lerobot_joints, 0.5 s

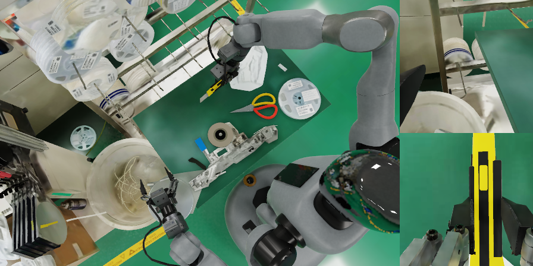R joints -110 -74 52 84 86 -7 -50, 528 -89 63, 0 34 -94, 100 -1 0, 26. L joints 98 -62 -70 -134 -39 33 22, 416 341 97, 93 -24 -28, -24 -97 4, 98. Camera 225 274 1176, 17 -15 -97, -66 -75 0
{"right_j1.pos": -110.3, "right_j2.pos": -73.6, "right_j3.pos": 52.5, "right_j4.pos": 83.8, "right_j5.pos": 86.1, "right_j6.pos": -6.7, "right_j7.pos": -49.9, "right_grip.pos": 26, "left_j1.pos": 97.8, "left_j2.pos": -62.2, "left_j3.pos": -69.7, "left_j4.pos": -134.1, "left_j5.pos": -39.5, "left_j6.pos": 33.3, "left_j7.pos": 22.2, "left_grip.pos": 100}

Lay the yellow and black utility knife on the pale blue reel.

{"right_j1.pos": -104.1, "right_j2.pos": -68.5, "right_j3.pos": 46.8, "right_j4.pos": 89.0, "right_j5.pos": 79.3, "right_j6.pos": -3.2, "right_j7.pos": -50.9, "right_grip.pos": 12, "left_j1.pos": 97.8, "left_j2.pos": -62.2, "left_j3.pos": -69.7, "left_j4.pos": -134.1, "left_j5.pos": -39.5, "left_j6.pos": 33.3, "left_j7.pos": 22.2, "left_grip.pos": 100}
